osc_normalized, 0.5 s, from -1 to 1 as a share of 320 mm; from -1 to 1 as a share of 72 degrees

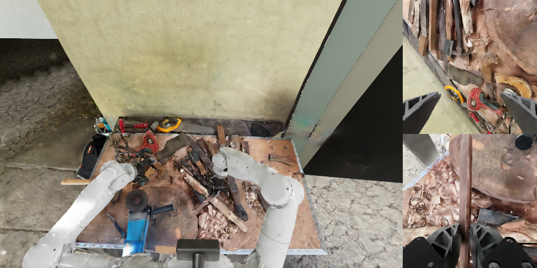R 379 -65 155, -31 21 -93, 70 72 -7, 10. L 461 260 280, 58 -25 -78, -50 64 -58, 79. Camera -56 -7 1174, 64 0 -77, 2 -100 1

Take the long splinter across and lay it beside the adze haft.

[0.001, 0.000, 0.001, 0.000, 0.000, 0.000, 1.00, -0.217, -0.567, -0.161, 0.308, -0.062, -0.661, -1.00]
